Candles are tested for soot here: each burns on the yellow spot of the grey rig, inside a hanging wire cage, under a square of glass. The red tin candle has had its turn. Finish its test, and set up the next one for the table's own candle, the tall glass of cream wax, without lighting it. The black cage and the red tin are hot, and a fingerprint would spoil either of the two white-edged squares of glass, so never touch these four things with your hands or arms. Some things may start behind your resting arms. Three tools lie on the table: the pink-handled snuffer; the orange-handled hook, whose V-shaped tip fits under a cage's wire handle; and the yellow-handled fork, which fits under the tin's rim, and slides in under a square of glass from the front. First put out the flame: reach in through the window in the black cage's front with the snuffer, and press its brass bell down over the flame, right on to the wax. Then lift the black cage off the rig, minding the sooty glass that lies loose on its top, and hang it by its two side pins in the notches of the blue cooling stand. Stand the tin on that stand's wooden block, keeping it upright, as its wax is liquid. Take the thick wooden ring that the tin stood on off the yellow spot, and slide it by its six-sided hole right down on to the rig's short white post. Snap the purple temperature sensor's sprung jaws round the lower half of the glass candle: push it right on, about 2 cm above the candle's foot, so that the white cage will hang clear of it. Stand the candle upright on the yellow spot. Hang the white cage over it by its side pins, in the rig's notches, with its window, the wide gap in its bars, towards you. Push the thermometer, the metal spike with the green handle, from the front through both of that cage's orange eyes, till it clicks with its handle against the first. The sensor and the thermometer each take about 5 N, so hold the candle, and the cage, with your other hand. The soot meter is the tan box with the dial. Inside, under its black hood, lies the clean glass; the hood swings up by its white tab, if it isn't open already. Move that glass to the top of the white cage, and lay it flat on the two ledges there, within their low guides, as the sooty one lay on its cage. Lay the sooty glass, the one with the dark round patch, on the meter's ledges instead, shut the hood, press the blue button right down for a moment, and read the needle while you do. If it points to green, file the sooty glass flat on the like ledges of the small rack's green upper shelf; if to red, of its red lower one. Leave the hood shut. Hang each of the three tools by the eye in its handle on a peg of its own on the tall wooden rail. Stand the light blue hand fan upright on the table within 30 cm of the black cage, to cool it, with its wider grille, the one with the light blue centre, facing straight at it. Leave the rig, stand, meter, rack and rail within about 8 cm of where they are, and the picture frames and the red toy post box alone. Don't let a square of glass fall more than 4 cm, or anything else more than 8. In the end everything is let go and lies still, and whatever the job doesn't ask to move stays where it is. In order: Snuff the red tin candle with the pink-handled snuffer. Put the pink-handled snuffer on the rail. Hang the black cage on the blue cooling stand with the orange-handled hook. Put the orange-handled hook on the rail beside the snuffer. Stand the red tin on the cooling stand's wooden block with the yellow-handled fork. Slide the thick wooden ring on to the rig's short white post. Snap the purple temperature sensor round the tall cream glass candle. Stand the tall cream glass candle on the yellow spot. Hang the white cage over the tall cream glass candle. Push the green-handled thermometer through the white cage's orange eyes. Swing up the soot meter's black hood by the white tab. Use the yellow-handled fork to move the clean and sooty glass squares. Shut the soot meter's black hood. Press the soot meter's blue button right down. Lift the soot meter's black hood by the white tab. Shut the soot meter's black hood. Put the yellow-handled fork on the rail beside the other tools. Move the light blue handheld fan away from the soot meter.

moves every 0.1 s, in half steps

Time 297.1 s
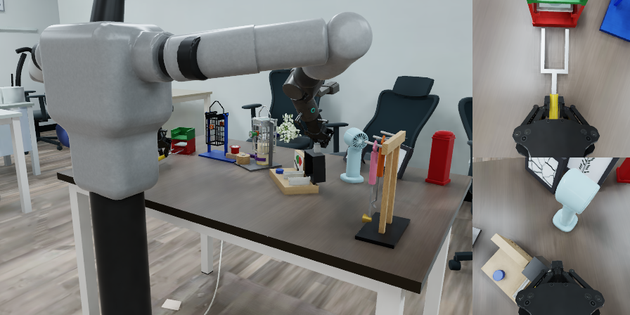C514 R568569553542577548576499435000e548494446 L432596623514588545595501469014e347513580

R431494488
R425504488
R425510488e502520501
R447512491e503520499
R451520492
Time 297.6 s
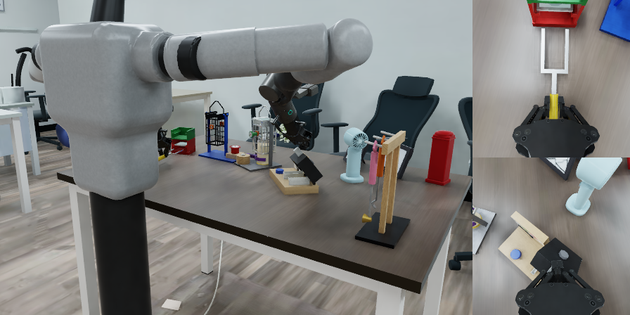C514 R553571550542576549576500435000e548496446 L432596623514588545595501469014e347513580

R446526490
R452526491
R458532491
R462536493
R464532492
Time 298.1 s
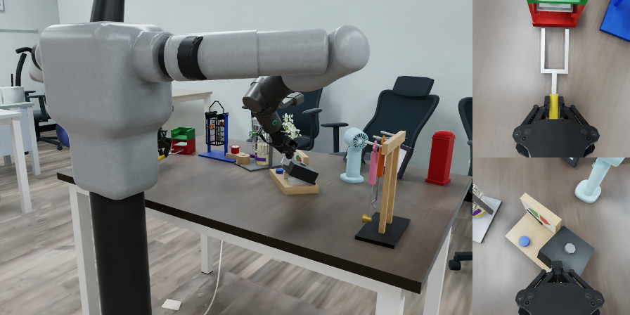C514 R542577548542576549576500435000e549498450 L432596623514588545595501469014e347513580

R474528495
R476526496
R478526495
R482520497
R486516498
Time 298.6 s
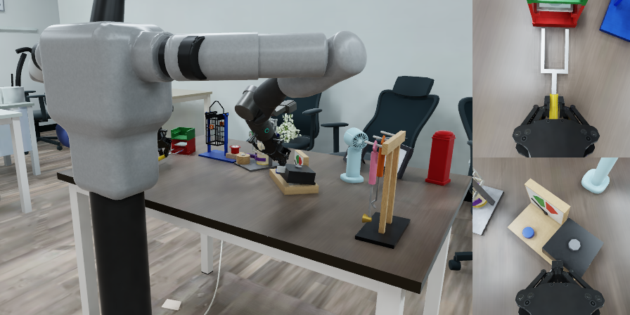C514 R537583548542576549576500435000e549501454 L432596623514588545595501469014e347513580

R486516496
R491510496
R493510497
R490510498
R490512498e500492515
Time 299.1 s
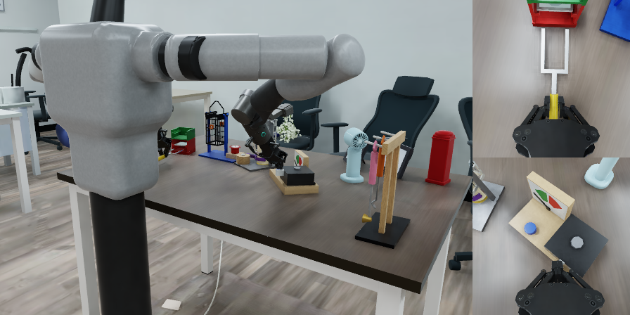C514 R535585548542576549576500435000e549502456 L432596623514588545595501469014e347513580

R492510499e500490515
R494508498
R495506496
R495506496
R495506496
R496506494
R498506495
R498506495
R498506495
R496506494
R496506494
R498506495
R498506495
R498506495
R498506495
R495500496 L503498497498504499490
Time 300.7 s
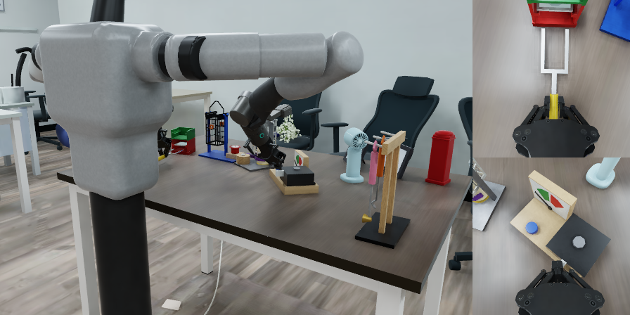C514 R534585548542576550576500435000e549500458 L432596623514588545595500468014e347513580

R493494495 L509494495498506499490
R494482498500496500500 L519486491495512496490
R498470504503494497500 L528478486492520494490
R510458513506488492532 L537468483492526494490
R516452518507480488532 L545462480490532492490
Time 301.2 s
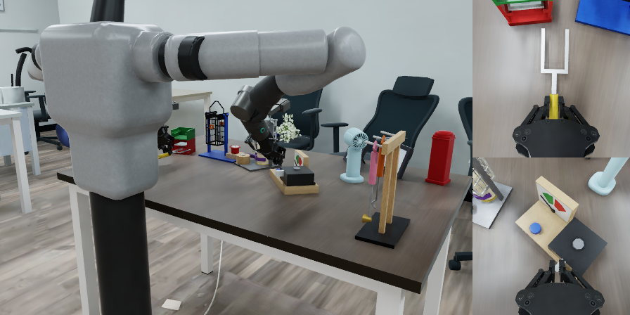C514 R534580549540574553581498441017e549498454 L438592618524591535588495452014e347511580

R530454521511476483525 L549460477489534491490
R538458523514472482506 L545460480488532493490
R539464521512472481500 L548458479489534491490
R541464522513472479500 L551458478487534490490
R527468522514474478500 L551460478486534492490
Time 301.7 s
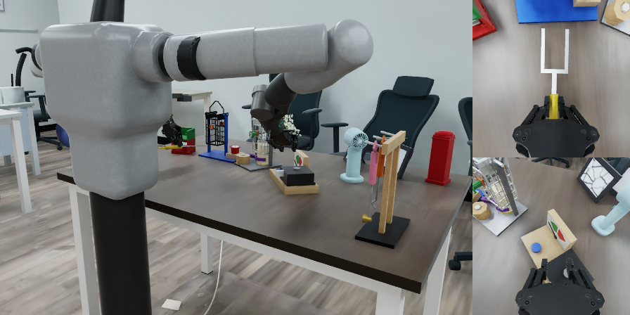C514 R542571555535561571593488465032e548497442 L450583610539591512567481429014e349509581

R520472519515478476500 L551458478489534491490
R496478520513478473500 L551458478489534491490
R486480518514480471500e500522494 L549460477489534491490
R471486516514480471500e501528498 L551460478487534490490
R468488515513482473500 L549460475486534492490
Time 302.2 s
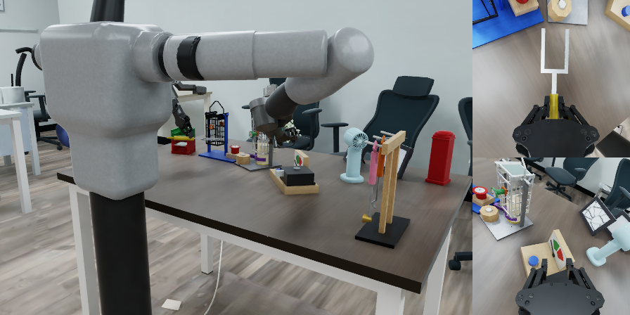C514 R540566559533542585592467480032e548500440 L462574603545588488539468414014e358508586

R462486519516480472500 L549458475486534492490
R461488516516480472500 L550458473486534492490e557470520
R466492514514482471500 L546464478488530493490e556460517
R467488517514482471500e500528511 L539470484492528494490
R465488516514482471500e500532506 L529476488493520495490
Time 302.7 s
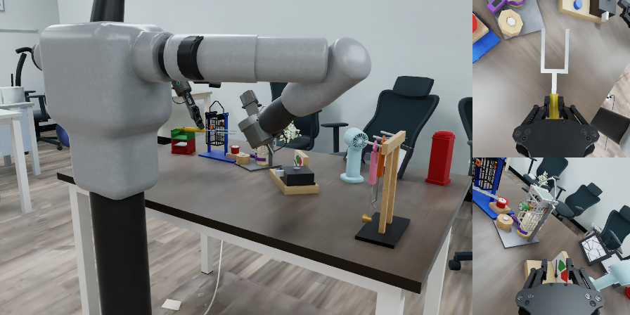C514 R530562564525521595583445491032e549504445 L473565596544582465511456411014e371503590

R468486515514482471500 L522482490494514498490
R466486518514482471500 L512490497498508499490e521462502
R469488517517482470500 L508494501e513462501
R467488517517480470500e498522514 L500498506
R467490517514480471500e498522510
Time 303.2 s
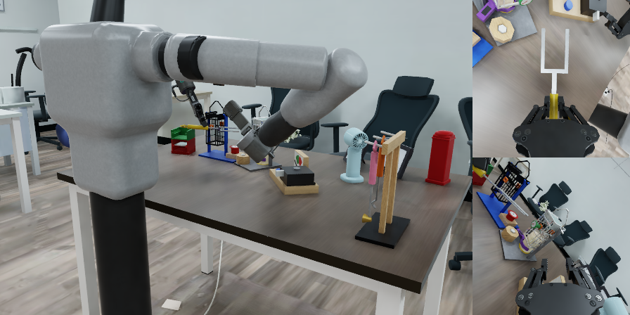C514 R520559568510503599566425496032e549509450 L475563595543582461506455411014e375497590

R469486517514482471500
R466484518515482469500 Le505474498
R459490520517482470500 Le507468499
R452494521518482473500e497524529 L498500506
R442502524517482475500e494532534
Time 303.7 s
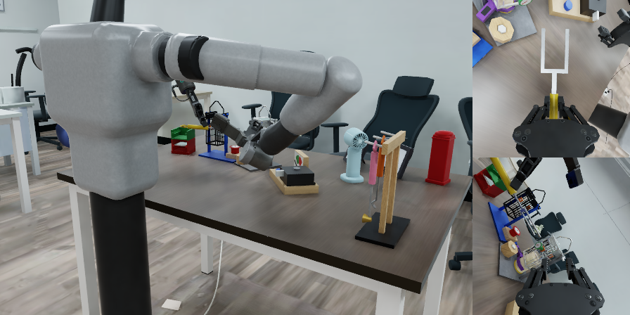C514 R509557572491489599544411494032e548513457 L475563595543582461506455411014e376493590

R437502526517482475500
R455498518511488483500 Le505478498
R456502516512490488500 Le508474497
R441506521516486483500 L497502503
R439510520513486484500
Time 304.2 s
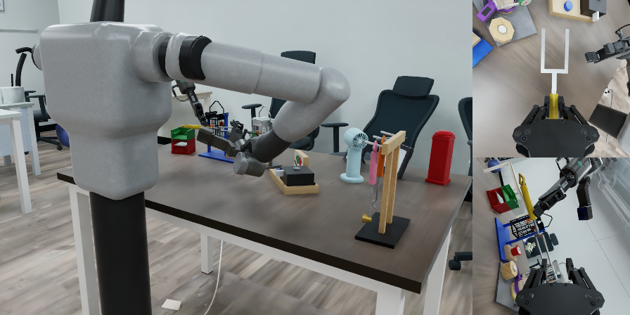C514 R494559577476480595530406487032e545519468 L475563595543582462506455411014e376490590

R441508521513486484500e484532532
R434508522514484482500e482536533 Le505482498
R442506524513488484500 Le508478497
R443506522515488485500
R446504521515486485500
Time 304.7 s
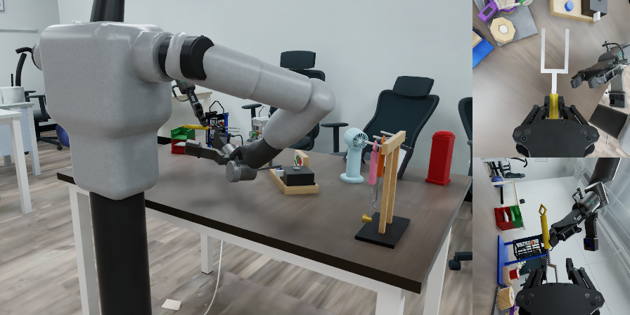C514 R478562582461474588517404479032e541525478 L475563596543582462507455411014e377487589

R453504519513488486500
R469502513508494490500
R473502508507494494500e488518508 Le508482497
R473502508507494494500e490518504 Le508480497
R478498510504496495500 L497500503
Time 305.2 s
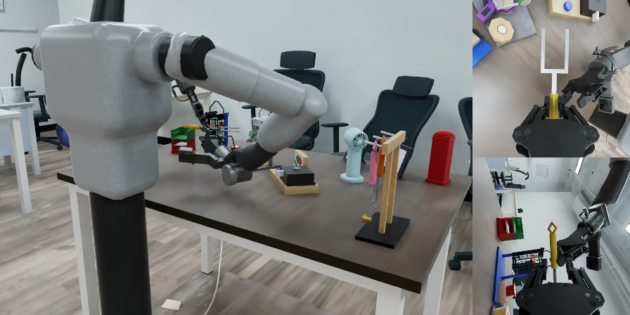C514 R470564584453472584511404474032e537529483 L475563595543582462506455411014e378485589

R481496509504496495500
R486496507506496496500
R489496506506496496500
R487496505504496495500
R485498505503496497500 Le508486497
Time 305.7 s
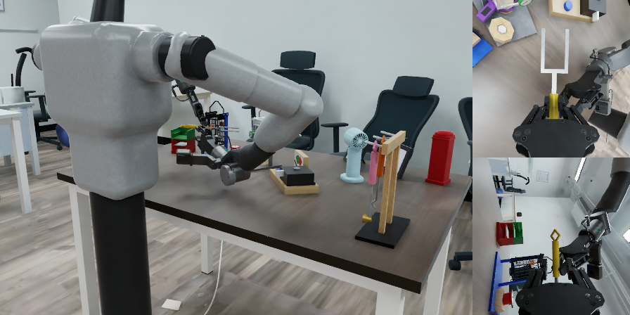C514 R466564586449472581508404472032e536529485 L475563595543581461506454411014e378484589

R487496505503498497500e495510502 Le508484497
R494496504e496510498
R500494504
R501494503
R499494502
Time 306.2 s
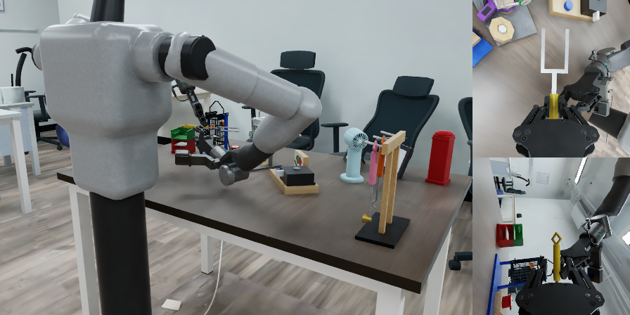C514 R465564586448472581507404471032e535530486 L475563595543582462506455411014e379483588

R499494502
R499494502
R499494502
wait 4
R498498504
R494496508
R490494520
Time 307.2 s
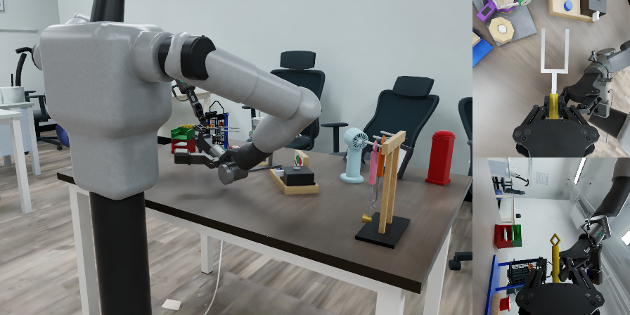C514 R464564588448471581507405471032e534530486 L475563595543582462506455411014e379483588

R486490529502500501500
R491492520
R491494516
R490496518
R490492520
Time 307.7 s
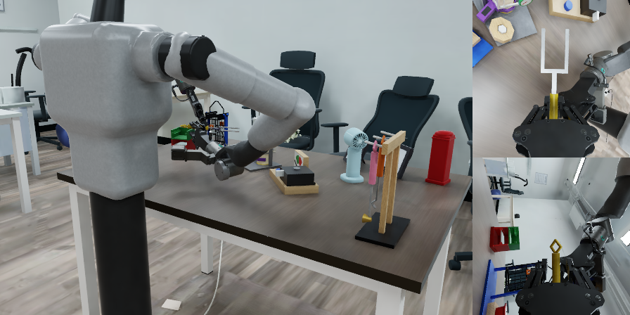C514 R461562593448471580508405470032e532531490 L475563595543582462506455411014e379483588

R493494517
R496496509
R496496509
R497496512
R495494513
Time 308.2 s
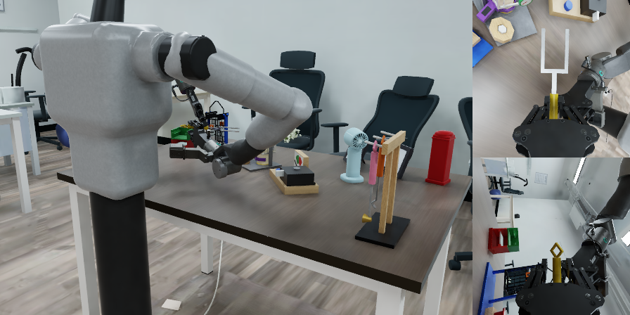C514 R459561595448471580508405470032e531531492 L475563595543582462506455411014e379483588

R498494510
R499496508
R499496508
R498496504500502500469
R501498503502502501468
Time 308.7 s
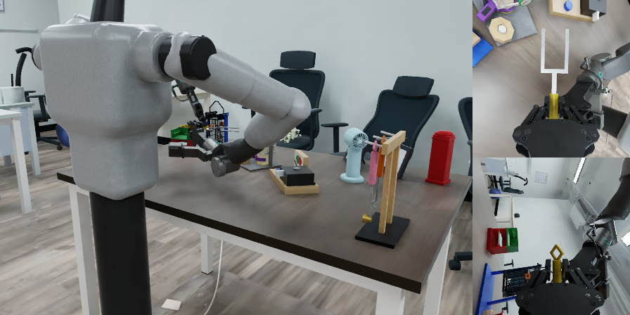C514 R458560596449470581507405470017e530531493 L475563595543582461506455411014e379483588

R502498501502500501481
R502498501500500500487
R502498501500500500487
R502498501500500500487
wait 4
L500500500500500500519
L500500500500500500520
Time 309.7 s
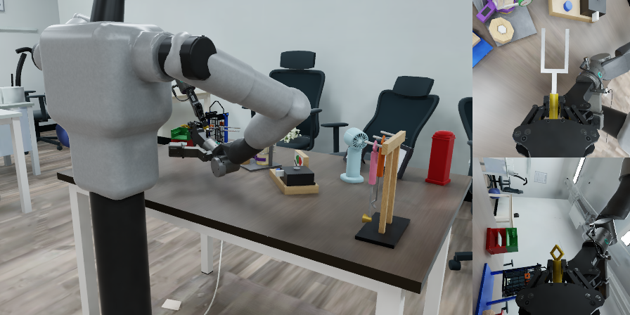C514 R459560596449470581507405470014e530531493 L475563595543582461506455411023e379483588

L500500500500500500516
hold
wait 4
L499500502
L493490506
L490480509
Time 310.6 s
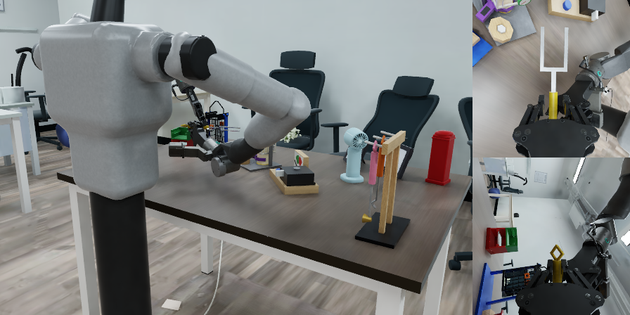C514 R459560597449470581507405470014e530531493 L475562595543582461506455411032e378482588

L480470522501496498500
L470464531503496497500
R507496494501502503490 L456464538506494496500
R517494490501504507490 L451466540509492495500
R514496493 L468482525505494498500
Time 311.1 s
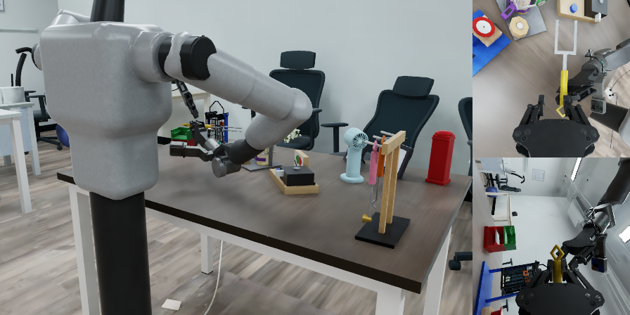C514 R461559595451468581509405469014e531532491 L466554604547582467509459409032e369480586

R527490483501508509490 L475490518505494498500
R547480472504512517490 L467492521509492495500
R558480466505514519490 L474494520506494496500
R556480465503514519490 L488496508
R556478465503514519490 L494498504501500498500
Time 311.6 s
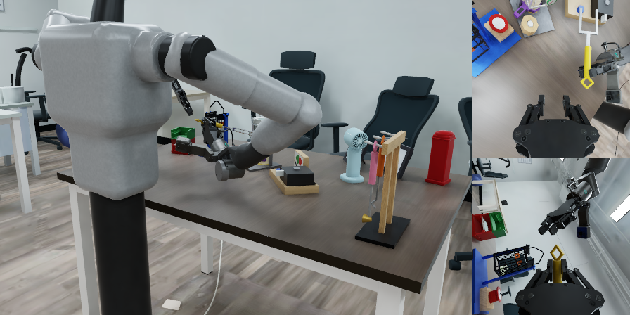C514 R473554588465460584520409465014e535533482 L461553607550582472511462408032e363480584

R556476465505514519490e512524440 L496498505
R559478464504516521490e510528435
R560480465503516523490
R533486477502508512490
R533486477502508512490
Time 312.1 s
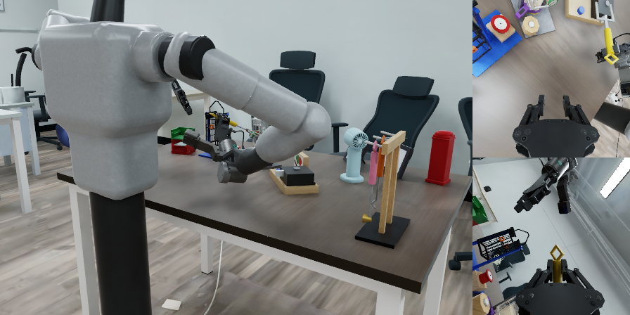C514 R486549580481453586529414459014e538537470 L460553608550582473512463408032e362480584

R550480469504512517490e500518448
R559478464505516519490e499522436
R535490478501510513490
R535486478503510514490
R552480470504512517490
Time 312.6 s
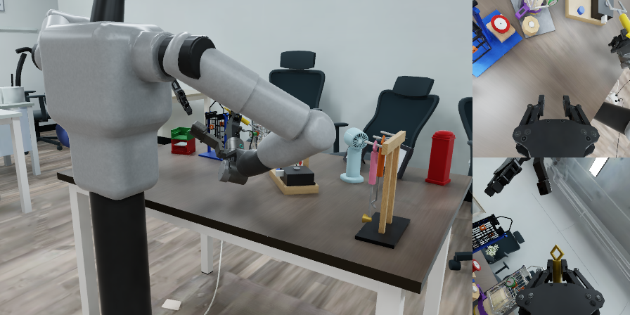C514 R498544573498449586537420453014e538539459 L460553608550582473511463408032e362480584

R559478464503514519490e496512442
R533486477502510512490e489518454
R534488475503510514490
R550482469504512517490
R559478464505514519490
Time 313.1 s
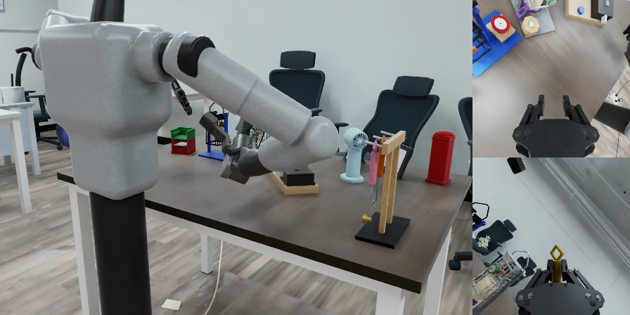C514 R511540565515447584542427446014e538540449 L460553608550582473511463408032e362480584

R533486477503508512490e488512462
R533486477502508512490e484516456
R553484468503514519490
R561478463505516519490
R533486477502508512490
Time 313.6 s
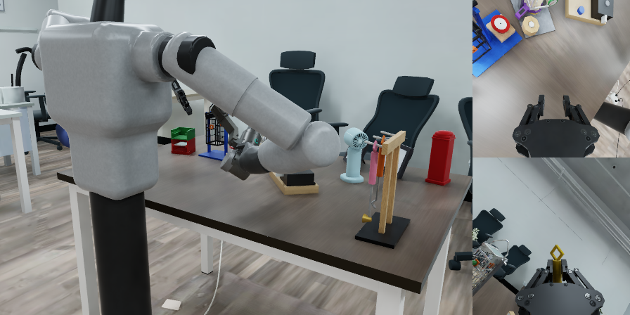C514 R523535558530448580546435440014e536540440 L460553608550582473511463408032e362480584

R534488475504508510490e486508466
R549486466506512516490e480512459
R558488459505516519490
R558492455508516516490
R554496453512516514490
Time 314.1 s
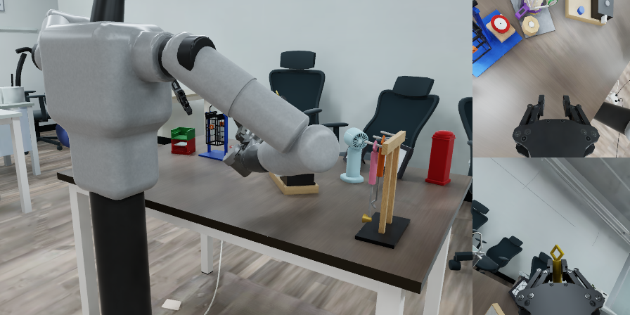C514 R536532549547448572547446430014e533541432 L460553608550582473511463408032e362480584

R554502455509516515490e475514466
R552508453510516513490e467524465
R550516447512518512490
R552518448513518510490
R532514470508510506490
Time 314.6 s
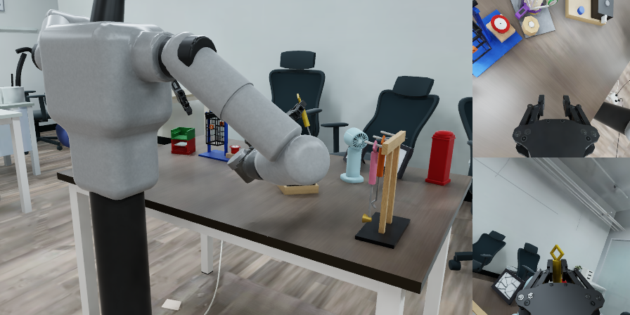C514 R548534537561447559542459419014e528544426 L460553608550582473511463408032e362480584

R533514468508512506490e465528481
R543518455512516507490e448538474
R551524446513518510490
R532516466507512505490
R532514466508512506490e462524488
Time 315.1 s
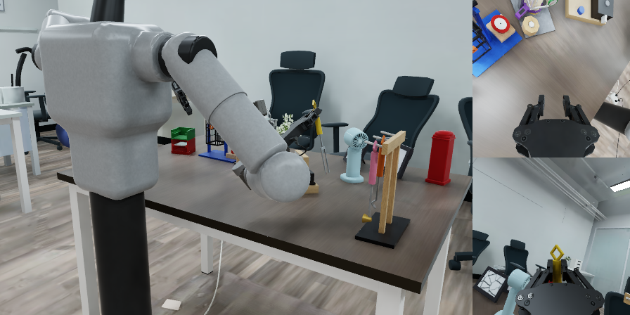C514 R557537527570445546534470411014e520550422 L460553608550582473511463408032e362480584

R544518453512516507490e451532488
R554526444513520510490
R534516466508512506490
R531514467508512506490
R541518454512514507490e451528497
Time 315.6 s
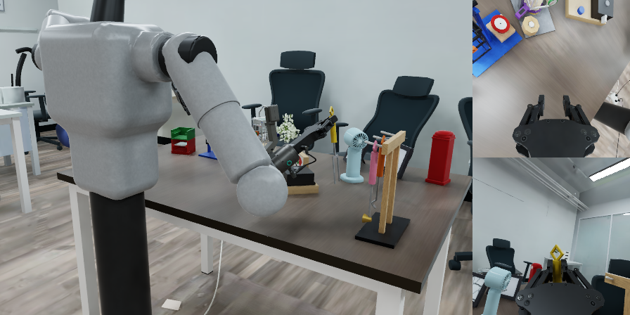C514 R567541517578446530525482405014e511556421 L460553608550582473511463408032e362480584

R551522446513518510490e447530497
R533516462506512507490
R532514466508512506490
R539518458512514507490e459524511
R542518457510514506490e449528513
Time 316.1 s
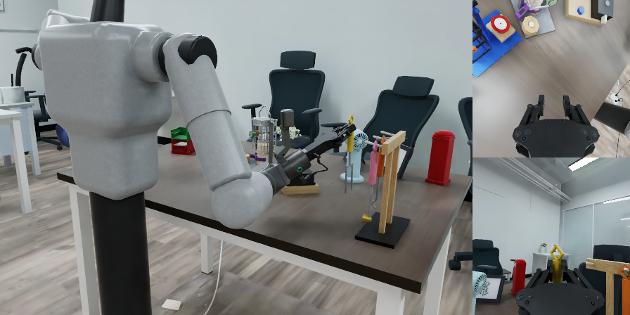C514 R577545507585449515514494401014e501561422 L460553608550582473511463408032e362480584

R530516465507512505490
R522512473505510504490
R521510476507508505490e463518515
R519506480505506504490e453522519
R516510478503508503490
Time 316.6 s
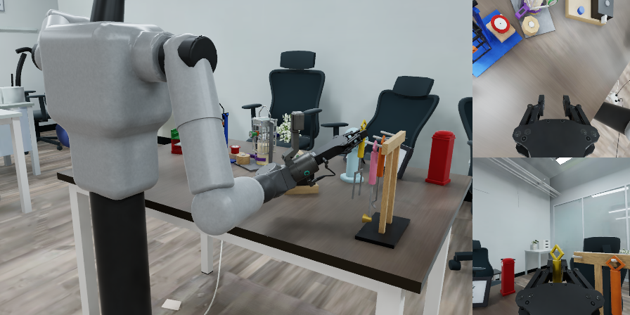C514 R582547501587452506507500400014e493566426 L460553608550582473511463408032e362480584

R511508483504506502490
R509506489
R511504489501504503490e458518523
R512506488501504503490e446522530
R512510481503506503490
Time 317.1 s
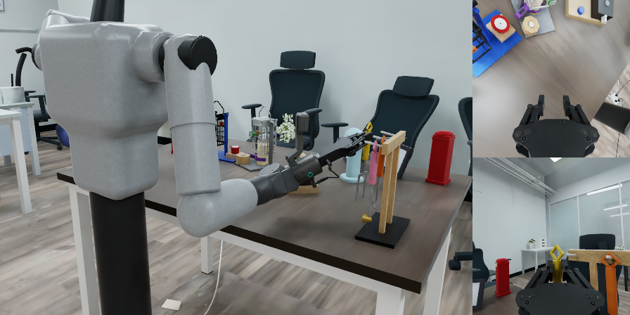C514 R585548498588453502504502400014e486569429 L460553608550582473511463408032e362480584

R506506490
R501502498
Re485506511
Re485506511
hold
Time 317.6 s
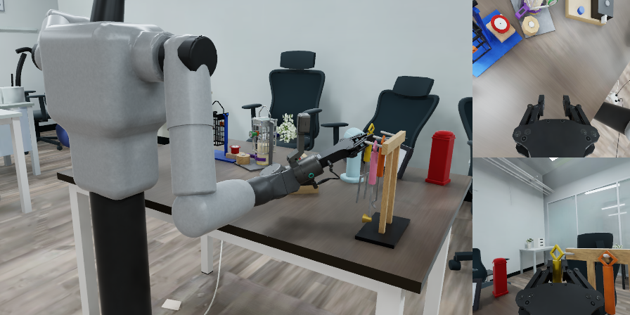C514 R586549497589454501503503400014e484569431 L460553608550582473511463408032e362480584

hold
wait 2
R503502497
R509504495
R518506488
R524506484e494504508
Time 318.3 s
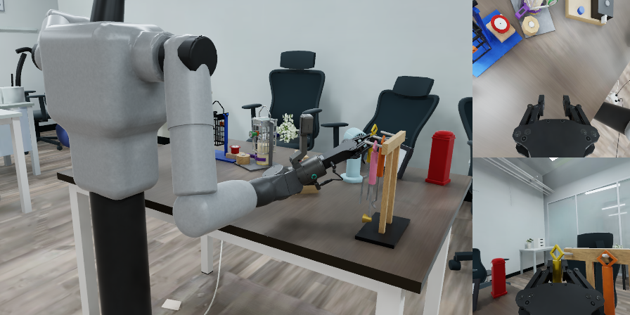C514 R588549496588453502503503400014e484569430 L460553608550582473511463408032e362480584

R526506480e494504510
R524508480
R519504486
R516502492
R514504493
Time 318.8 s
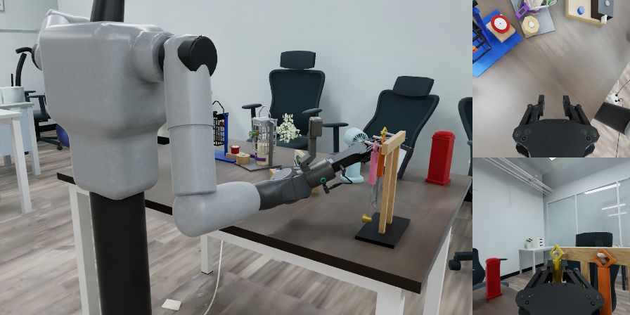C514 R592550492589454502503502400014e484569431 L460553608550582473511463408032e362480584

R514504493
R511502494
R511504494
R511506494
R508506497
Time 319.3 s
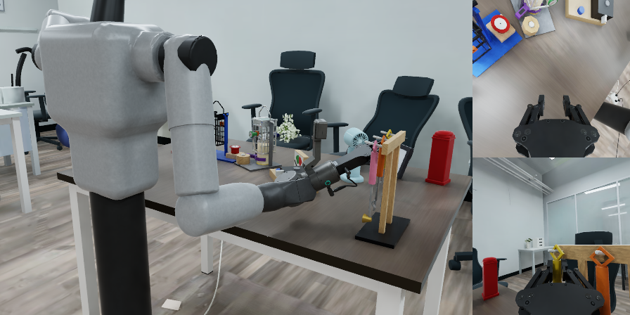C514 R595551491589454502503502400014e486569431 L460553608550582473511463408032e362480584

R505504498
hold
hold
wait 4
R500500500500502500519
R500500500500502500519
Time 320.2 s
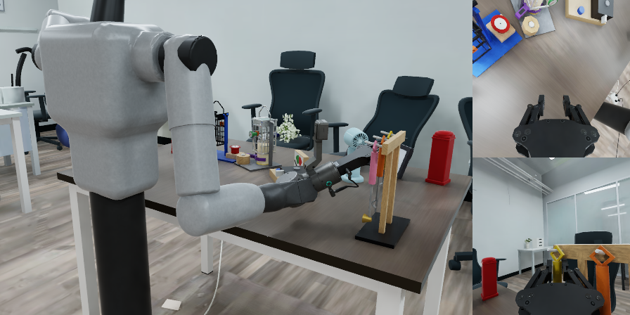C514 R595552491588453501503503400022e486569431 L460553608550582473511463408032e362480584

R498500499500500500516
hold
hold
hold
hold
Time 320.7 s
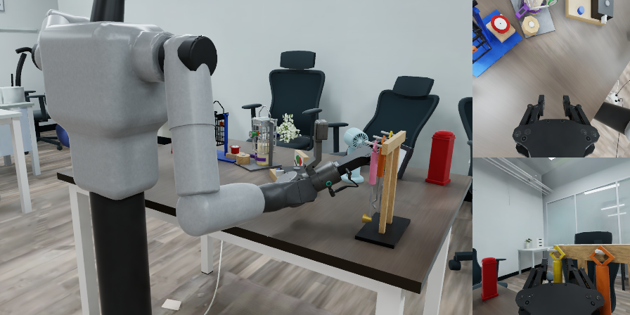C514 R595552491588453501503502400032e486569431 L460553608550582473511463408032e362480584

hold
hold
R496504500
R493506501
R480512502
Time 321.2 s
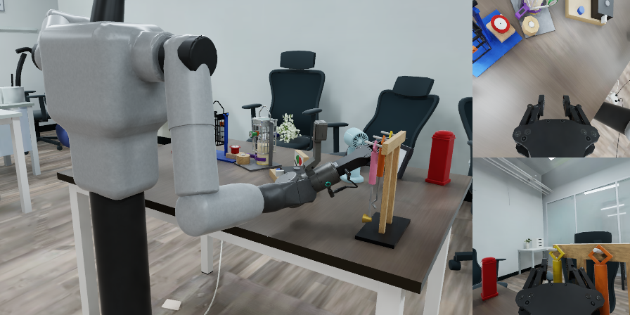C514 R594552491588453501502503400032e485569431 L460553608550582473511463408032e362480584

R469518502
R460522507502498505500
R458522513506496507500
R463516526508490512540
R469512533511488515540
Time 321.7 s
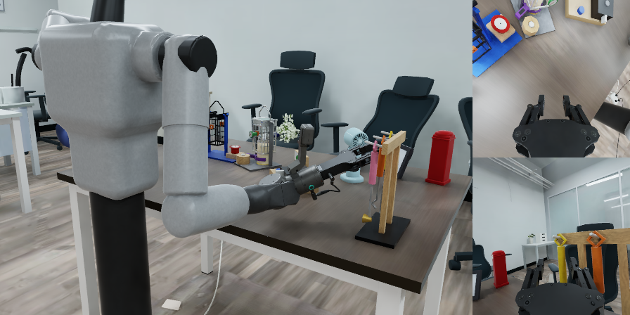C514 R585557494591459503506508401054e479569429 L460553608550582473511463408032e362480584

R478502541515484521528
R488500549518480525509
R490492550519480523500
R492494551518480525500
R491492553518480525500
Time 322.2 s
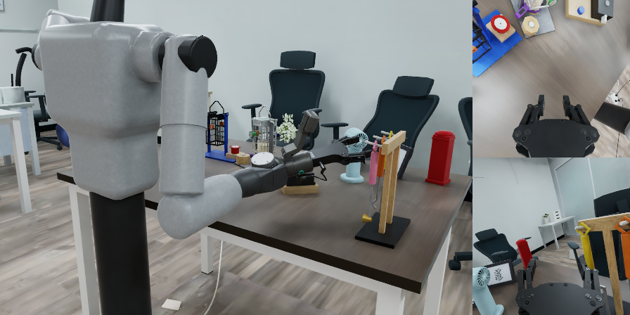C514 R583557505597480514519526405072e477569429 L460553608550582473511463408032e362480584

R491490553518480525500
R489494558516480524500
R487498562511480524500
R484508569505478524500
R483510571502478520500
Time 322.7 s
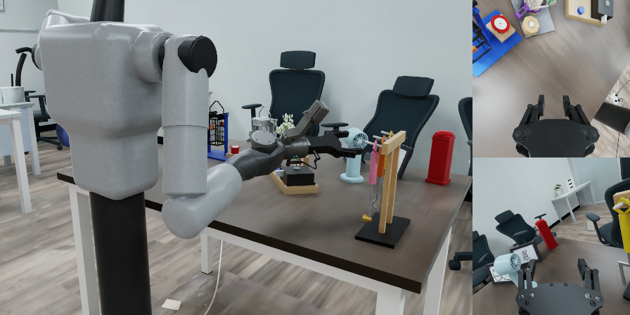C514 R580559521595501531528540413072e479570432 L460553608550582473511463408032e362480584

R487508551501484513500
R488508549497486512500
R484518563494482515500
R485516561495482513500
R485518561490484513500
